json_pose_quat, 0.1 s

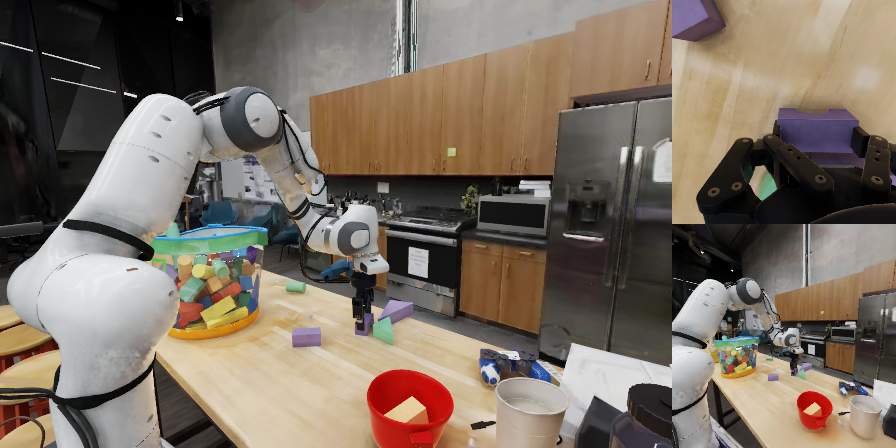R 619 -76 21, 0 -1 -100, 98 19 0, 72. Camera -175 -472 459, 84 51 -16, 51 -86 -3
{"arm": {"position": [0.619, -0.076, 0.021], "rotation": [0.003, 0.637, 0.771, -0.003], "gripper": 0.072}}

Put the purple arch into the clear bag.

{"arm": {"position": [0.616, -0.076, 0.063], "rotation": [-0.003, 0.637, 0.771, -0.001], "gripper": 0.031}}
